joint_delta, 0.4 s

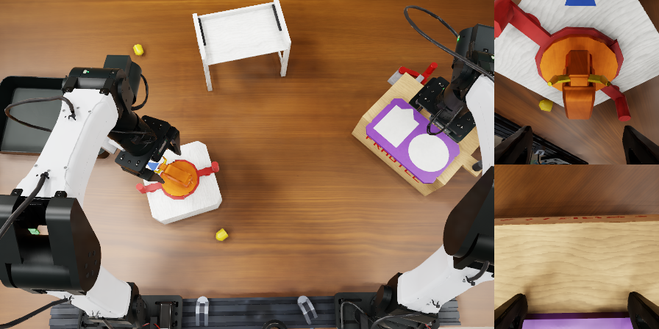R joints -15 107 85 -58 7 30, 371 -365 120, 13 -15 -98, -73 -69 1, 69. L joints -2 101 78 -77 20 -64, 274 174 132, -18 -34 -92, 88 -47 0, 62. Camera 29 22 903, 30 0 -95, -1 -100 0

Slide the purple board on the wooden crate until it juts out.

R517490468498486506501 L500500500500500500501
